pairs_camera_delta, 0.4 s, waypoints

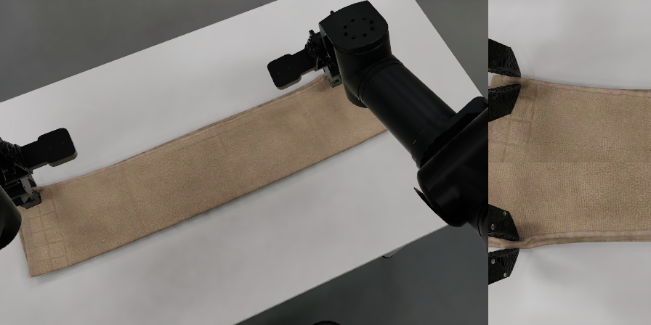R 177 -185 1073, 9 6 99, -41 -91 9, 9. L -398 52 980, -9 18 98, 42 90 -13, 10. Camera 953, 0 -37 -93

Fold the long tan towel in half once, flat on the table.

R: position x=+1 y=+1 z=-2 rotation rx=-0.1 ry=+0.0 rz=+0.0 grip=-9 | L: position x=+2 y=+3 z=-1 rotation rx=-0.5 ry=+0.2 rz=-0.1 grip=-10
